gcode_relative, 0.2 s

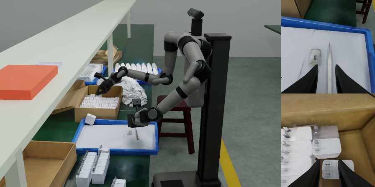R 561 -285 83, 71 -20 -67, -25 -97 2, 26. L 349 243 102, 2 -84 -54, -100 -2 0, 25. Camera 483 1800 835, -9 -93 -34, -99 10 0

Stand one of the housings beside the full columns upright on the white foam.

T1 G91 G1 X0.0 Y-0.4 Z-3.0 A0.2 B-0.1 C0.1 S25.0
T2 G91 G1 X12.1 Y-27.8 Z13.3 A-0.7 B-0.1 C4.3 S28.5
